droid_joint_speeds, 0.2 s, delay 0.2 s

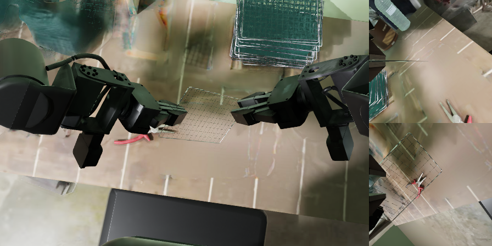R joints -44 -49 58 -112 109 -61 -22, 313 -57 208, -15 70 -70, -79 34 51, 24. L joints -22 58 -46 -125 -91 -50 -11, 285 65 201, 14 -69 -71, 61 62 -49, 3. Camera 158 28 907, 16 3 -99, 18 -98 0

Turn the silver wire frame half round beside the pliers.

[-0.08, -0.21, 0.46, -0.08, 1.31, 1.27, -0.54, 0.76, -0.21, 0.21, -0.57, -0.29, -1.76, 0.50, 0.93, 1.00]
